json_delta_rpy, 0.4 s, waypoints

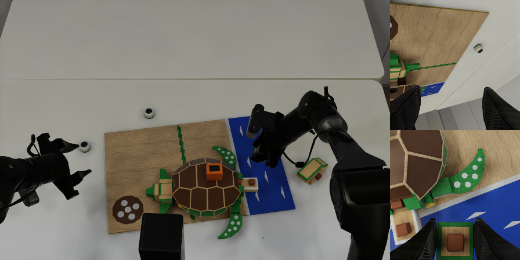R 391 -146 114, 7 47 -88, 99 -17 -2, 30. L 294 253 187, 63 -37 -69, 75 52 41, 54. Camera -239 -34 1082, 58 3 -82, 6 -100 0

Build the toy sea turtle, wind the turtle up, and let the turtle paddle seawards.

{"right": {"position": {"x": -50.8, "y": 12.6, "z": 9.0}, "rotation": {"roll": 3.4, "pitch": -0.9, "yaw": 12.2}, "grip": 0.00}, "left": {"position": {"x": -0.1, "y": 0.0, "z": 0.2}, "grip": 0.55}}
